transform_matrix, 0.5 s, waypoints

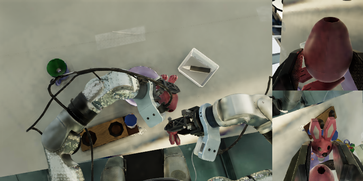R 174 -82 184, -9 70 -71, 26 71 66, 29. L 260 -90 155, -11 -71 -69, -24 69 -68, 54. Camera 146 16 822, 21 -3 -98, -16 -99 0
right matrix: -0.962 0.257 -0.091 0.174 0.124 0.708 0.695 -0.082 0.243 0.657 -0.713 0.184; gripper: 0.029
left matrix: -0.965 -0.237 -0.111 0.260 -0.088 0.694 -0.715 -0.090 0.246 -0.680 -0.691 0.155; gripper: 0.054

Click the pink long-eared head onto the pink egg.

right matrix: -0.964 0.257 -0.070 0.179 0.136 0.702 0.699 -0.082 0.229 0.664 -0.712 0.187; gripper: 0.000
left matrix: -0.965 -0.243 -0.095 0.264 -0.106 0.696 -0.710 -0.087 0.239 -0.676 -0.697 0.154; gripper: 0.013
